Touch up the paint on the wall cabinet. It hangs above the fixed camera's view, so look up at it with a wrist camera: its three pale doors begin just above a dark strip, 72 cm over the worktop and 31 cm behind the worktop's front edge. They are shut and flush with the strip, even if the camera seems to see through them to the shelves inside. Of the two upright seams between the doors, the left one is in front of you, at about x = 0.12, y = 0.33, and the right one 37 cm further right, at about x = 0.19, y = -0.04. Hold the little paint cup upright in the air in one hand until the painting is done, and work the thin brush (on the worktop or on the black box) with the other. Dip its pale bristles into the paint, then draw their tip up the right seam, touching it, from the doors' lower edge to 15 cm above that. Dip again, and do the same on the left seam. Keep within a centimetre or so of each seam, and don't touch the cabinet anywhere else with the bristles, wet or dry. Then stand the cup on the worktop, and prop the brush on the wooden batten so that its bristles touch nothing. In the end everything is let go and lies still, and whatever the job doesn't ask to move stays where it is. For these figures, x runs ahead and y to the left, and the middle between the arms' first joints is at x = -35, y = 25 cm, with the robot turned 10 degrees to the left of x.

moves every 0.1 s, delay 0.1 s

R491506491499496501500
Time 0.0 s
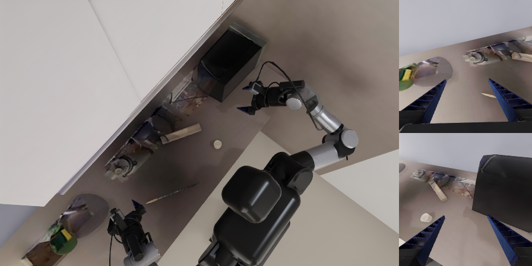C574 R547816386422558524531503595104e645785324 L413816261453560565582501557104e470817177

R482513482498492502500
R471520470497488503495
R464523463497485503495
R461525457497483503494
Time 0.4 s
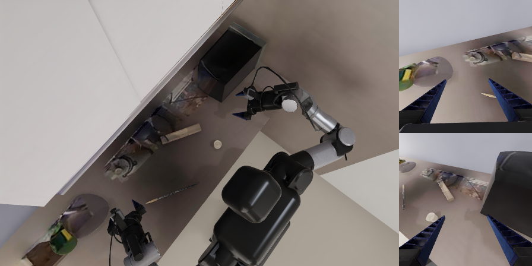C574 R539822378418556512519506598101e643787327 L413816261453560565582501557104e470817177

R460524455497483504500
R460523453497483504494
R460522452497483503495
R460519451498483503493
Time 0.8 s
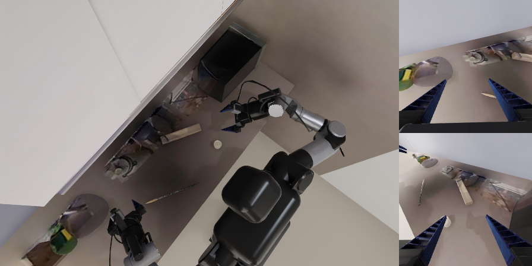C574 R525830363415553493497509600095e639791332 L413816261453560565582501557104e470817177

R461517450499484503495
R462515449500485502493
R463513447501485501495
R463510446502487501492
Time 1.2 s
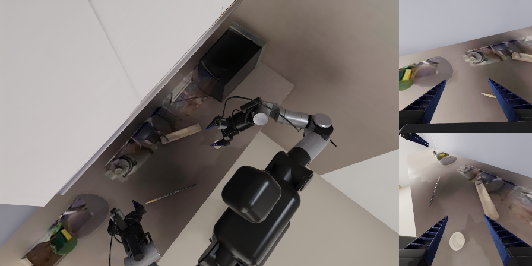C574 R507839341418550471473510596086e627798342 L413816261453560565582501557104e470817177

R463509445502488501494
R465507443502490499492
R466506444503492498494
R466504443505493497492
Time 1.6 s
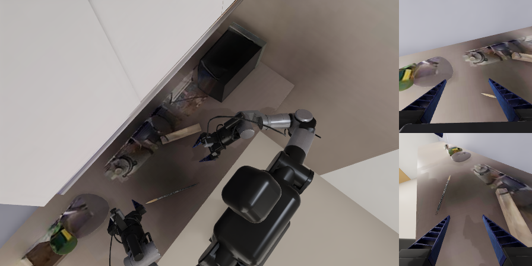C574 R494843323423551463461508592079e613804348 L413816261453560565582501557104e470817177

R466504443505495496494
R465504443506497495492
R465506443506499494494
R466507446506501493492
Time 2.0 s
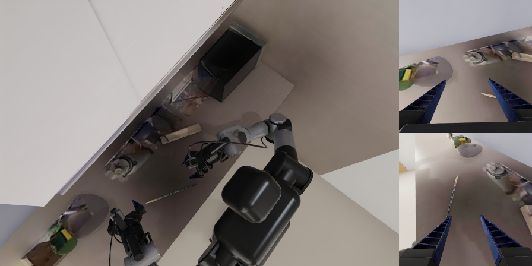C574 R480846301428559464457503590069e588815348 L413816261453560565582501557104e470817177

R468510451506503492495
R475509462505503493495
R482508472504503495500
R491505488502502497500
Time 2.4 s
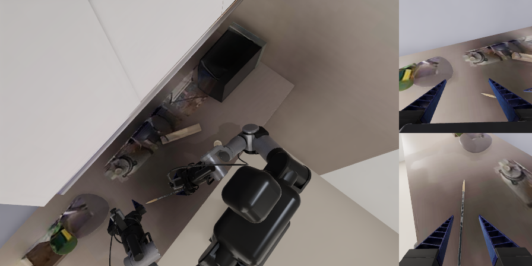C574 R466849281434570472461500592061e559821336 L413816261453560565582501557104e470817177

R498502495
hold
hold
hold
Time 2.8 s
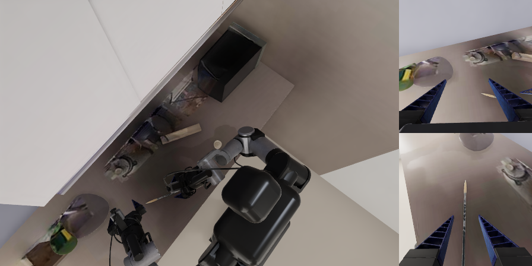C574 R464850279435571473462500593060e555822333 L413816261453560565582501557104e470817177

R495507497500501500488
R491514494500501500488
R491520491500501500480
R491521492500502500486
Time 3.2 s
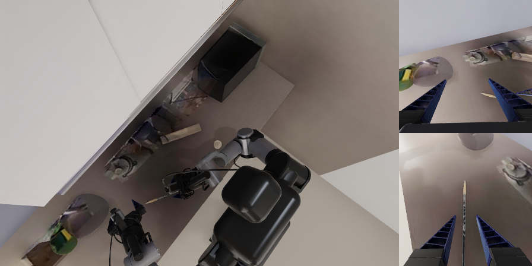C574 R462853278434571475464499593047e554823332 L413816261453560565582501557104e470817177

R494521493500502499482
R496520495499501499488
R499513497499500500493e501500501
R501505499e499497504
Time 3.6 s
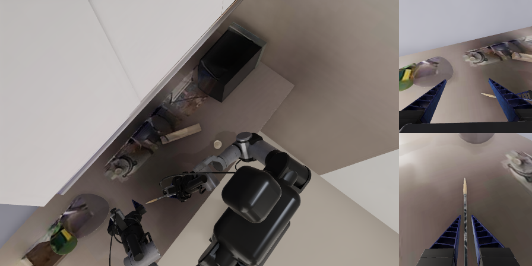C574 R459861276434571476466500594027e554825328 L413816261453560565582501557104e470817177

R500501500
hold
hold
hold
R500501499500500500488
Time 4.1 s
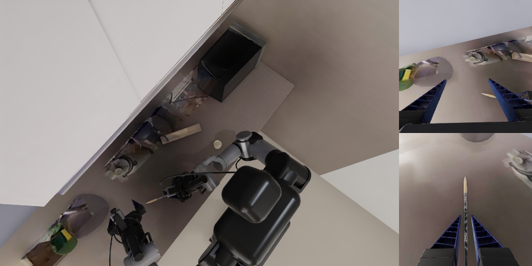C574 R459861276434571476465500594026e555824329 L413816261453560565582501557104e470817177

R500502499500500500488
R500502500500500500478
R500502500500500500484
R501502500500500500494
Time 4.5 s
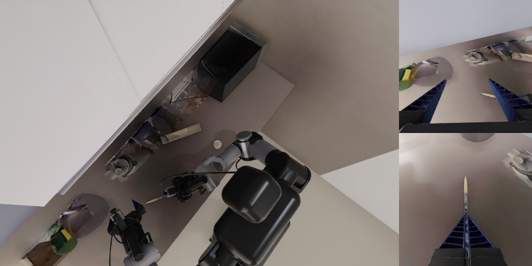C574 R459862276433571476465500594006e554824329 L413816261453560565582501557104e470817177

R501502500500500499495e498497503
R501502500500500499495e498497503
hold
R501502501
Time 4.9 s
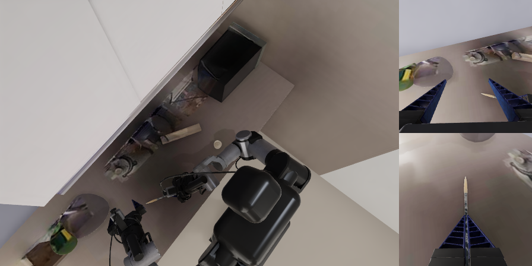C574 R459862275434571475465500594006e554824330 L413816261453560565582501557104e470817177

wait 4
R499488505503497503495
R497474510506493507495
R490462520513485517494
R484459528520478525494
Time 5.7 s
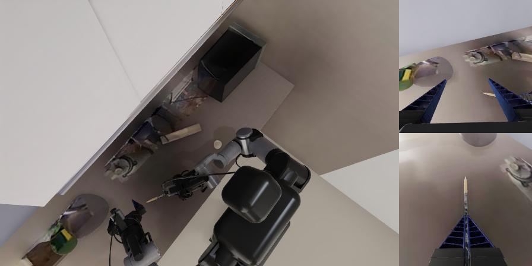C574 R459857279431568475458490590006e556821334 L413816261453560565582501557104e470817177

R484460533524477527494
R484458531525477527494
R486451532527479527494
R488446532528481528494e522471525
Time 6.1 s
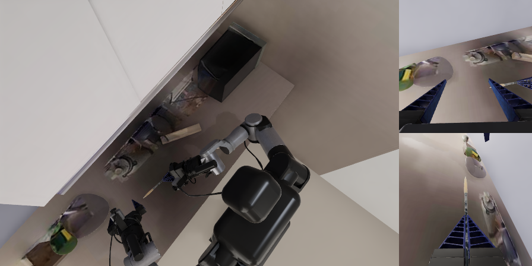C574 R453843291419551471445449566006e563812347 L413816261453560565582501557104e470817177

R494440529528483527494e523470522 Le500496495
R499437530527486525494 Le500496495
R504434527527488523494
R509435525526490521494
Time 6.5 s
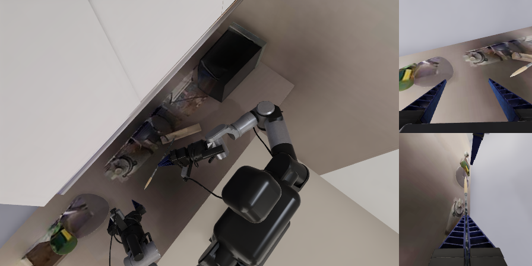C574 R451818307410531468462409519006e574796358 L413816261453560565582502557104e470816176

R515435522525492519494 L508505511498503500500
R519436522525494518494e532462508 L515509521496506501500
R524437519524495516494e535460503 L527513533495510502500
R527438519522496515494 L535517540494512502500
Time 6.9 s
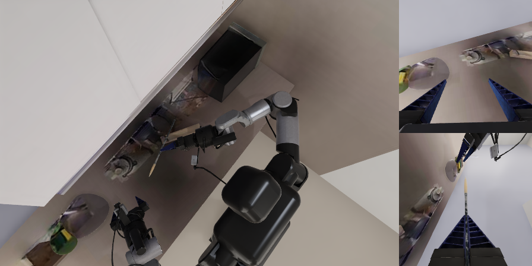C574 R458794318407520469486403480006e587778362 L417819266457562566585504552104e468816178

R530439517523497513494 L542519544493514501495
R533442517523498511494 L545518543493515500500
R536443515523498510494 L548517540495516500495
R537446516523499509494 L550517538496516500500
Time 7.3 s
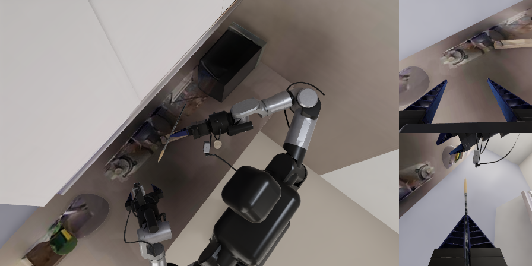C574 R470771328405515472502414450006e604760358 L434827283469567567594509534099e464816187

R535452514521500507494 L552517535497516499500e493501522
R533457512520501505494 L553516533498516498500e495501522
R536456511521501503494 L554515531500516497500
R540454513523502502494 L556514531501517497500
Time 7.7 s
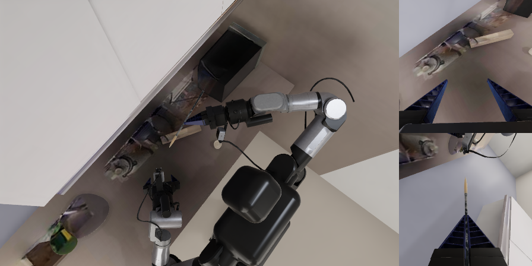C574 R485752335404514478507433426006e621744344 L456833297486570570599508512097e462818196

R542451514526503500494 L556513528502517496494
R543450512528504498494 L556513527504516496494
R540453510531505493494 L556514527506516495495
R538455507534505488494 L557515526507516495500
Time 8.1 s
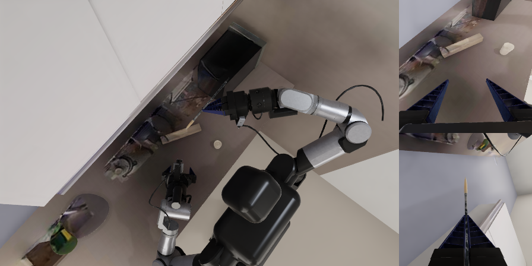C574 R503734341403523490501465406006e632732322 L479838309507567574599504488092e466823204

R526468505527504488494 L556516526508516494500
R516480505519504490494 L556516526509516494500
R507494501509502494494 L552516526510515494495
R502497498 L549516525511514494495
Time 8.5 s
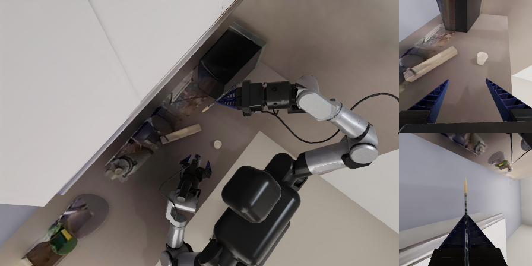C574 R512723344408538506493497400006e631724307 L499843319527557578594501467090e473830208

R500501497 L536514520509510494500
R500501497 L526512515507507495500
R500501497 L512507508503503498500
R500501497 L503504501
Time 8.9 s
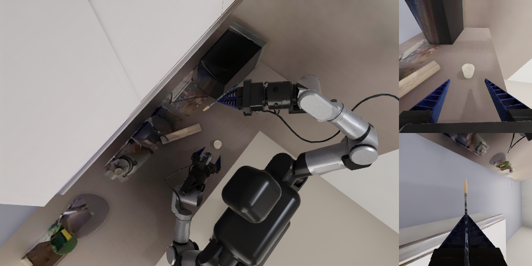C574 R513722344408539508492500400006e631723306 L516847328544543579587501451086e479834211

R500501498
R499501498
hold
hold
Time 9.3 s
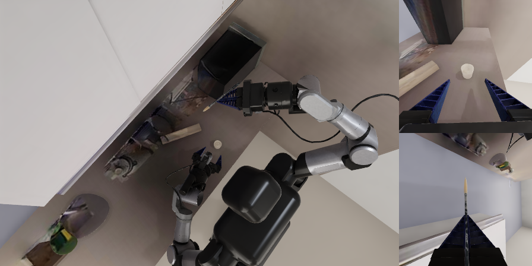C574 R513722344408539507492500400006e631723306 L517848329544543579587500451086e480834211

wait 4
L504507508500500500490
L509513516500500500490
L514517520500500500484
L513518521500500500489
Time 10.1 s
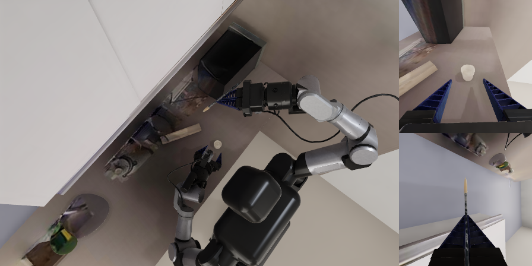C574 R513722344408540507492500400006e631723306 L519851333544543579587500451075e481835214

L513516520500500499488
L511514520500500500493
L507508512e497497511
L503503504e493496504
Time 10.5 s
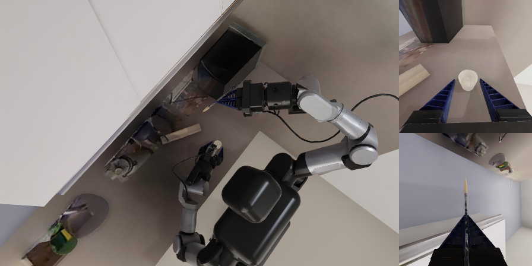C574 R513722344408539507492500400006e631723306 L523857340544542579587500451061e485836220

hold
hold
hold
hold
L499500500500500500481
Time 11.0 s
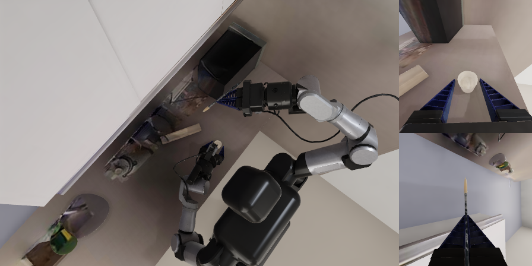C574 R513722344408539507492500400006e631723306 L524857341544542579587500451060e484835221

L499500500500500500481
L500500500500500500489
hold
hold
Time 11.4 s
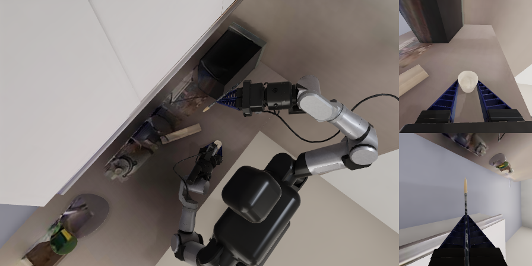C574 R513722344408539507492500400006e631723306 L524857341544543579587500451042e483835221

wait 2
L500500500500500500490
L500500500500500500490
L500500500500500500493
L500500500500500500494
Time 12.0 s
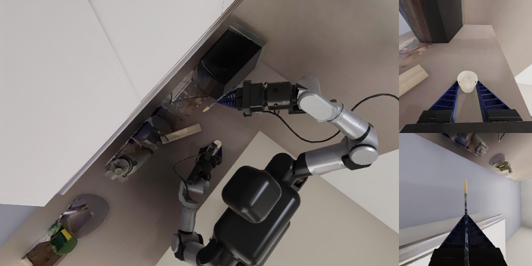C574 R513722344408539507492500400006e631723306 L524857341544543579587500451039e483835221

L500500500500500500494
L500500500500500500504
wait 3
L499488499
L497476499
L491459499501499500500
L487452498500497500500
L482447497501496501500e477483509
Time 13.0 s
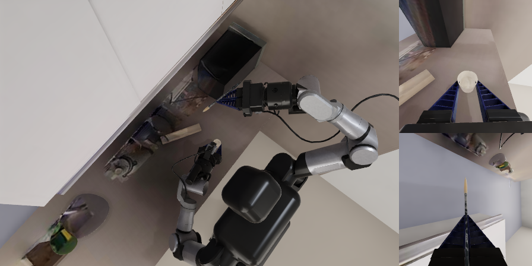C574 R513722344408539507492500400006e631723306 L522849340544543579588499452039e481833223

L480446497501496501500e474480510
L479446498501496502500
L480445499501496501500
L480445500501496501500
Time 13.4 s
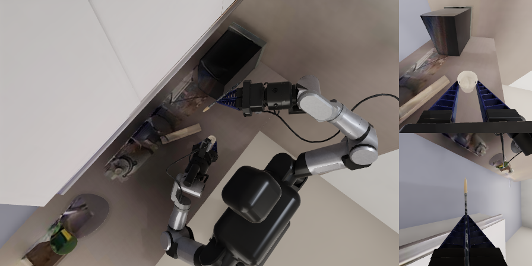C574 R513722344408539507492500400006e631723306 L514825339538543582591499458039e472825228

L480444502501496501500
L483444505501496501500
L484444507501496501500
L487444509501496501500
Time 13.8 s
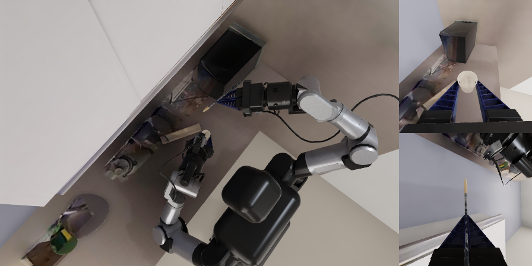C574 R513722344408539507492500400006e631723306 L506803340533543584593500464039e466814237

L489443510501495500500
L492443511501495500500
L493444511500496501500
L494447510500496501500
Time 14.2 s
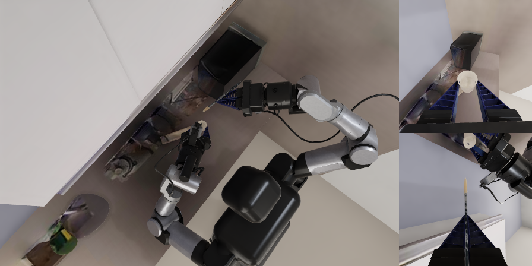C574 R513722344408539507492500400006e631723306 L502784343527543586595500470039e462800247

L493450509501496500500
L495462505
L495472503500498500500
L496487501e497484500
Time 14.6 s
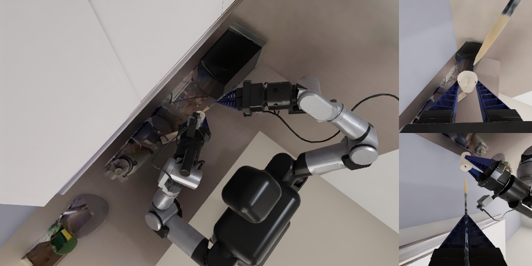C574 R513722344408539507492500400006e631723306 L500763347523542588597500474039e463783254

L498495500e497493497
hold
hold
hold
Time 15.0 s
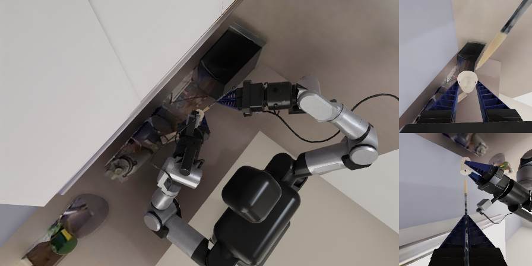C574 R513722344408539507492500400006e631723306 L499761347522543588597501475039e462780254

R496508500
R492517499
R491524499
R491524500
R492523501
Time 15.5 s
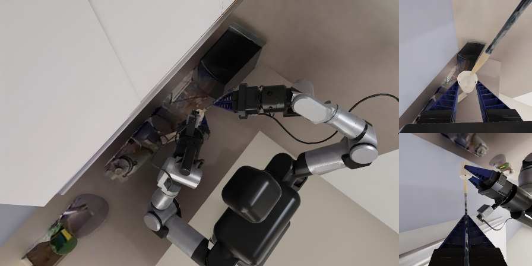C574 R510729344408539507492500400006e631724307 L499761347522543588597501475039e462780254

R492522500
R496513500
R499504500
hold
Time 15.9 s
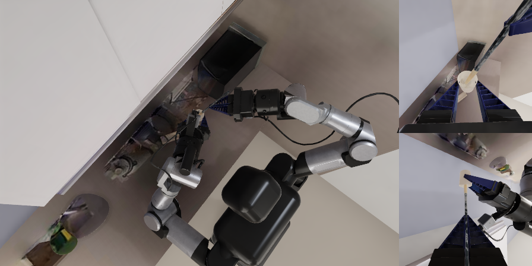C574 R507736344408540507492500400006e632725309 L499761347522543588597501475039e462780254

hold
R505489500
R509478500
R511470501
R512469501
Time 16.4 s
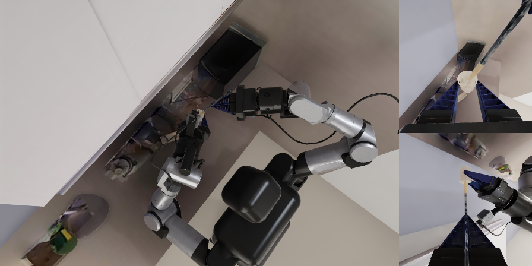C574 R509732343409540506493500400006e632724308 L499761347522543588597501475039e462780254

R515462506502504507494
R519455511504509512494
R525453525506515520494
R529452537507519525494
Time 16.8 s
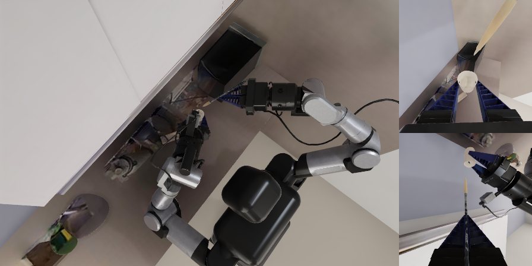C574 R516714347405528516484502401006e634726302 L499761347522543588597501475039e462780254

R532459541507518523494
R533460541507516519494
R535460541507515517494
R537458539507514517494
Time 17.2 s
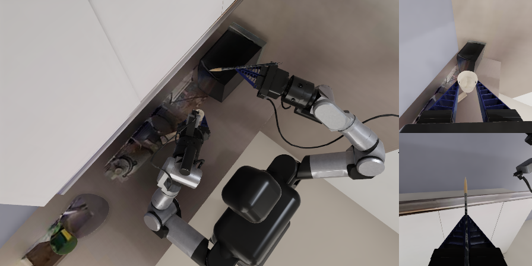C574 R529696364409495541459504409006e640732298 L499761347522543588597501475039e462780254

R537456536507515517494
R535457534508516517494
R521465526506511512494
R507475520503506508494
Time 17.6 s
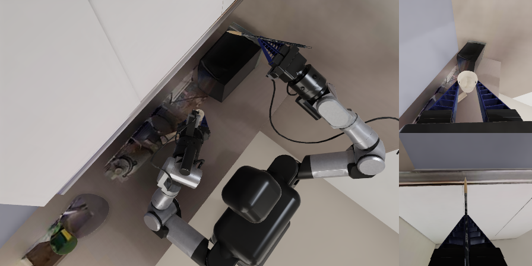C574 R543678378423469557440501420006e642734299 L499761347522543588597501475039e462780254

R502486510502503504494
R501496503
hold
hold
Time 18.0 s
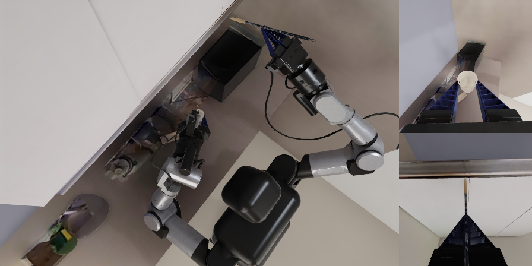C574 R544674381427464559437500422006e640732302 L499761347522543588597501475039e462780254

R492495499
R484491497
R484493499
R490494502
R495495503
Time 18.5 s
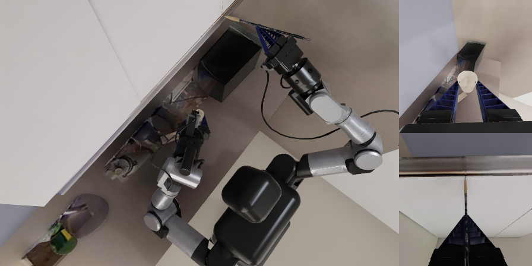C574 R539671381427464559437500422006e637729302 L499761347522543588597501475039e462780254

R496496503
R497494503
R497492503
R498490501
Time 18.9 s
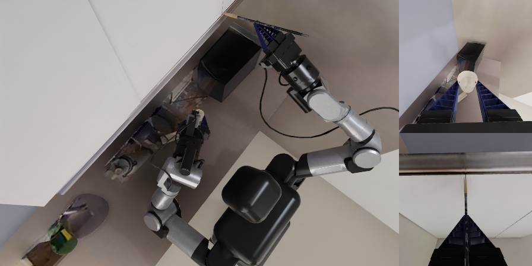C574 R537669382428464559437500422006e635727303 L499761347522543588597501475039e462780254

R499489501
R499486501
R499484501
R500482500
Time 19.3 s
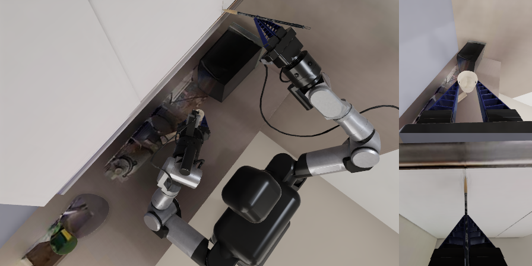C574 R537664382427464559437500422006e633724303 L499761347522543588597501475039e462780254

R500482500
R500481501
R500482501
R500481500
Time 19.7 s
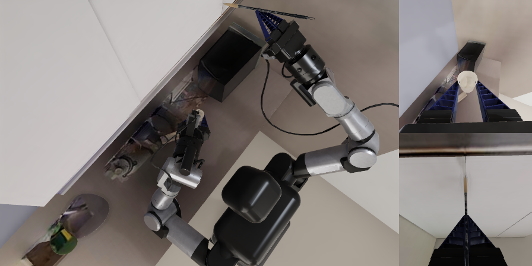C574 R537657383427464559437500422006e629721303 L499761347522543588597501475039e462780254

R500481500
R500481500
R500482500
R499481500
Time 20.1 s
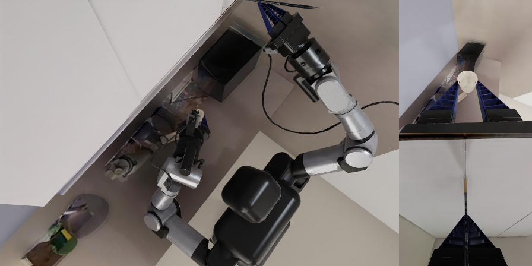C574 R537649383427464559437500422006e624717302 L499761347522543588597501475039e462780254

R499481500
R499482500
R500482500
R500483500
